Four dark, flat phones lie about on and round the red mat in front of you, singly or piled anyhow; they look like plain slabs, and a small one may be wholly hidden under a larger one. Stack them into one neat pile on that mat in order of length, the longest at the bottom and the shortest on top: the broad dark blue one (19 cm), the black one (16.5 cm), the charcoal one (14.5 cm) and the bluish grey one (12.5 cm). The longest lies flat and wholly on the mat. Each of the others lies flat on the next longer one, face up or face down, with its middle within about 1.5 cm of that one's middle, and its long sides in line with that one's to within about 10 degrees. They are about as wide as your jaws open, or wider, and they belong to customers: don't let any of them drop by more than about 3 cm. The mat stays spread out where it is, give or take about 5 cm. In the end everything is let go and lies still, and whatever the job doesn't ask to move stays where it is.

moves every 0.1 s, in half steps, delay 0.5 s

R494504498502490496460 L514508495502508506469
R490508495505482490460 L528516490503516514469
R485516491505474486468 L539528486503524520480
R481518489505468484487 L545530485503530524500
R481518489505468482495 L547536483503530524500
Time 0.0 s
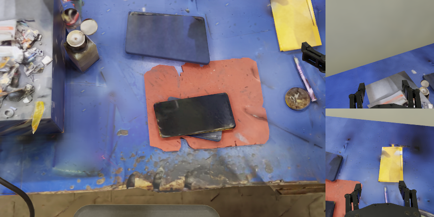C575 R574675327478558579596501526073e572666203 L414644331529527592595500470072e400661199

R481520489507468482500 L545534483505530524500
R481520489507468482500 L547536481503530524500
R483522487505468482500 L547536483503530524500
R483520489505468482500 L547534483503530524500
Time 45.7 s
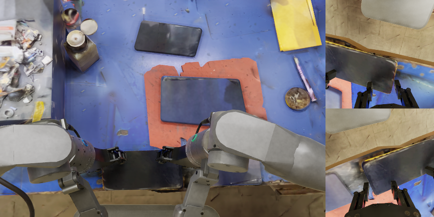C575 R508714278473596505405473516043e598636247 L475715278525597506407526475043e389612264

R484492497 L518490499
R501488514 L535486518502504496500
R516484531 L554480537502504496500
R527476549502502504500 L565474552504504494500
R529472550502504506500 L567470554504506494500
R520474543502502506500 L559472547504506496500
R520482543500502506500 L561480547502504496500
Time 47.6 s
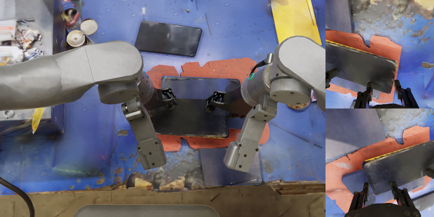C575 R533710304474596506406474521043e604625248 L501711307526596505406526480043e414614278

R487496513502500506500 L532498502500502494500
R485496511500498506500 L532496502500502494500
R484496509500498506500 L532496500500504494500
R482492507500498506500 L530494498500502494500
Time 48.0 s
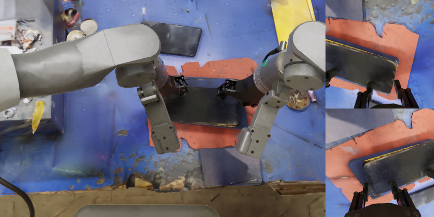C575 R538711309474596506406474522043e604624248 L507711313526597506405526481043e421615280

R480496503500498506500 L526498495500502494500
R476502501502498508500 L524502493500502494500
R476500499502498508500 L524500491500502494500
R476496497500498506500 L523496489498504494500
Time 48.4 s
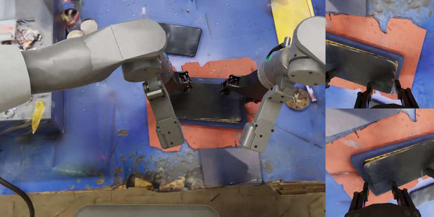C575 R540712312474596506406473523043e604624249 L509712315525597506405526482043e424616281

R476494497500498506500 L524494491500504494500
R476494497500498506500 L524494491500502494500
R476494497500498506500 L524494491500502494500
R476494497500496506500 L524492491500502494500
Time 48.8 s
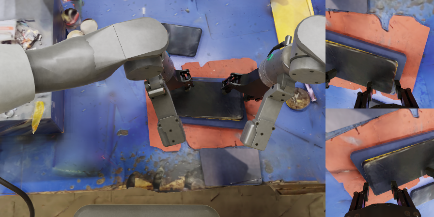C575 R541713313474596507406473523043e603624249 L509713316525597506405526482043e425617281

R476494497500496506500 L524492491500502494500
R476494497500498506500 L523492489500502494500
R476492497500498506500 L523492489500502494500
R476492497498498506500 L523492489500502494500
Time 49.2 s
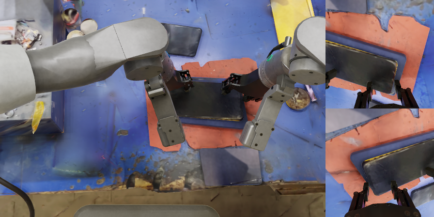C575 R541713313474596507406473523043e603625249 L509713316525597506405526482043e425617281

R476492497498496506500 L524494491498502494500
R476492497500496508500 L522494491498502494500
R476494497500498508500 L522492491500504494500
R476494497500498506500 L524492491500504494500
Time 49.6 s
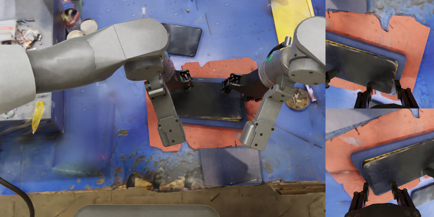C575 R541713313474596507406473523043e603625249 L509713316525597506405526482043e425617281

R476492497500498506500 L524492491500502494500
R476492497500498506500 L522492491
R476492497500498506500 L522492491
R476492497500496506500 L522492491500502494500
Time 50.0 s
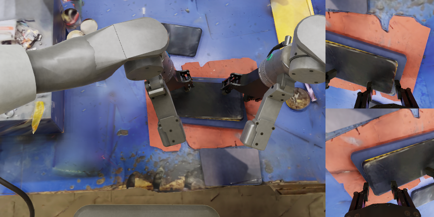C575 R541713313474596507406473523043e603625249 L509714316526597505405526482043e425617281

R474492495500496506500 L522492491500502494500
R490496499500498504500 L508496496500502498500
R506500500502500500500 L492500502500500500500
R512498499 L486498503
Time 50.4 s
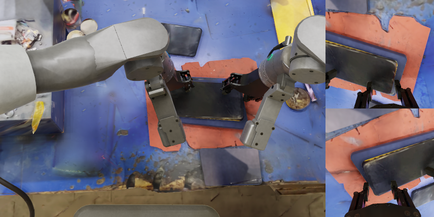C575 R541713313474596507406473523043e603625249 L509714316526597506405526482043e425617281

R518496497 L482494503
R514484497 L488484499
R508474500 L494474498
R489464523502504504492 L491464523508504500507
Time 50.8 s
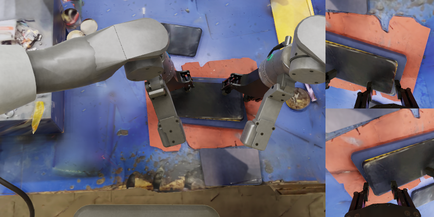C575 R541713313474596507406473523043e603624249 L509714316526597505405526482043e425617281

R474462542502508506492 L487460549514508499507
R463472558502510506495 L482472563518510499505
R461484562502512506500 L478484571520510501500
R467492554502510506500 L477492559518508501500
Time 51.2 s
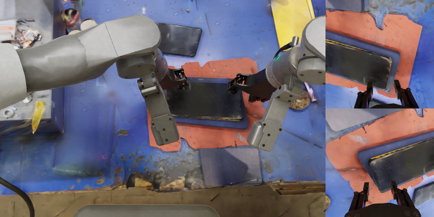C575 R544711312474596507406473523042e604623248 L506712316526597505405526482042e422615281

R469496554504510506500 L477496559518508499500e492506496
R463500558502512508500 L476502563518510499500e494510496
R465500554502510506500 L479506557514508499500
R467504552502510506500 L481510555514508501500
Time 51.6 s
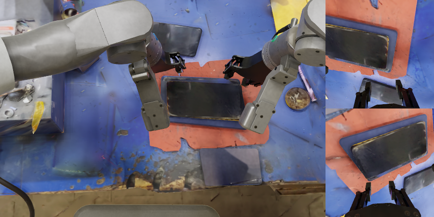C575 R539706320471595509409470529035e602623252 L503706326526596513404527490049e420612281

R469508550502510506500e459520520 L483514551516508501500
R472510544502510506500e463520518 L486514543514508499500
R478510529500508504500 L490512533508506500500
R485514521 L493516522506504500500
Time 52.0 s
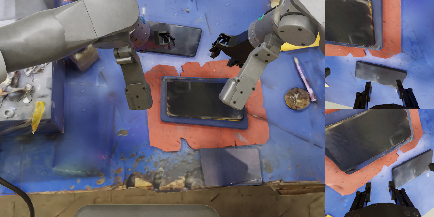C575 R533706331469594513413466535035e594625258 L499705339527593524404528501049e419612281

R489516519502502502500 L497518516506504500500
R491514515 L499518510
R492514508500502502500 L498514508502502500500
R492512506 L500512506
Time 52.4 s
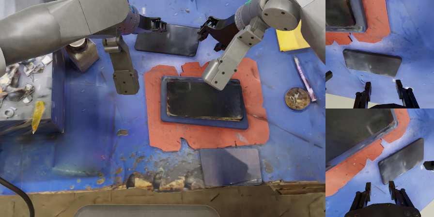C575 R527707340466593516417463541035e587628263 L495707349529590532404527509049e420613281

R494510506 L500512504502502500500
R494510506502502502500 L502512506
R492510506 L500512506502502500500
R496510504 L500510504
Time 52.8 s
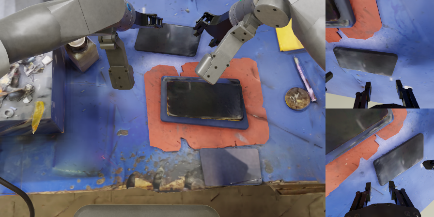C575 R525710344466592518418461543035e583629265 L494710353529589535404527512049e421614281

R496504502 L502506500
L504502498
L506502496
L504502496
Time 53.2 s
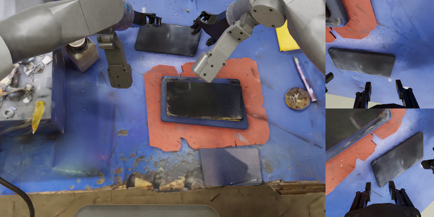C575 R524712345465592519419460544035e581630266 L493712355529589536404526513049e422615281

L504502496
L504500498
hold
hold
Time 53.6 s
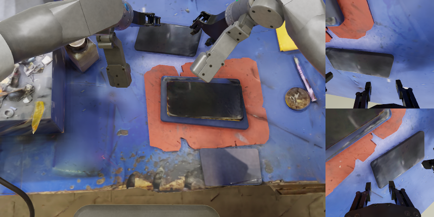C575 R524713346465592519419460544035e580630266 L493712355529589536404526514049e422616281

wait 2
L500500498502502500500
R500504500 L500504496
R500506500 L496506496
R500508500498502498500 L496508498502502498500
R500510500 L498508500
R500510500 L496510500
R502508502 L498508504
R500508500 L500508504
R498510500 L502508504
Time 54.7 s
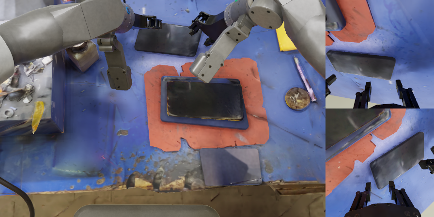C575 R523713346465592519419460543035e580631266 L494713354531588536405527515049e422616280

R500510500 L502508504
R500510500 L502506502
R500510500 L500508502
R500510498 L500508504
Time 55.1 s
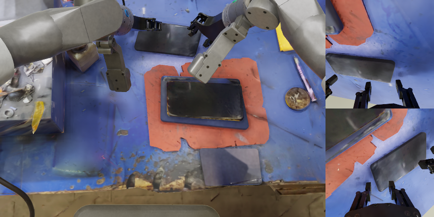C575 R523715346466592519419461544035e579631266 L494715354531588536405527516049e422617280

R500510498 L500508504
R502508498 L500506502
R504506498 L500506498
R506504498 L498504498
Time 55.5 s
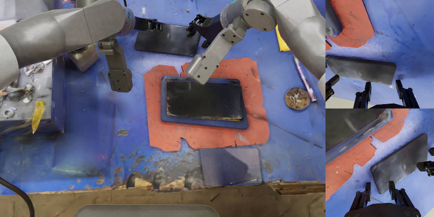C575 R522716346465592519419461544035e578631266 L494716355531588536405527516049e424618280

R506504498 L498504496
R500500500 L500500500
hold
hold
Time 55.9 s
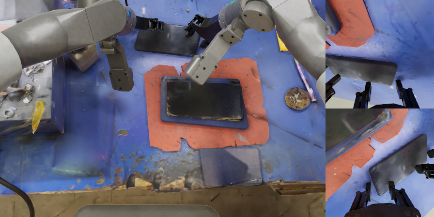C575 R522717346465592519419460544034e577632267 L495717355532587537405527516049e425618280

hold
hold
hold
hold
hold
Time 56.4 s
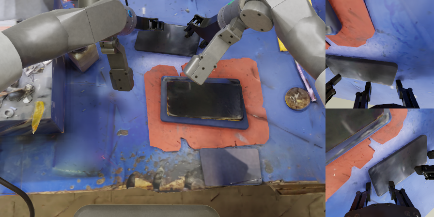C575 R521717346465592519419461544034e577632267 L495717355532588537405527516049e425618280

R496500502 L506498496
R490498505 L512496491
R490498503 L512498491
R494500500 L508498496
R486496501 L518498491
R478490503 L523498487
R476490501 L527496484
R478486501502498506500 L525492487
